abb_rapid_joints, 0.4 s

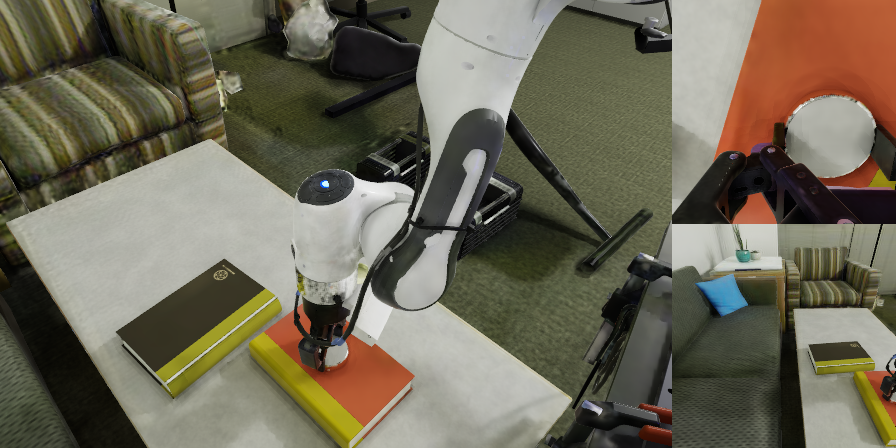R joints -15 78 16 -93 -61 163 35, 539 64 51, 0 0 -100, -18 98 0, 64. Camera 236 446 756, 45 -60 -66, -80 -60 0
MoveAbsJ [-15.3,77.8,15.9,-92.6,-60.8,163.0,35.5], vmax, fine, tool0;
g_MoveTo 63.8;

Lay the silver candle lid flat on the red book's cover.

MoveAbsJ [-15.1,77.3,15.7,-93.3,-61.0,163.3,35.9], vmax, fine, tool0;
g_MoveTo 89.2;
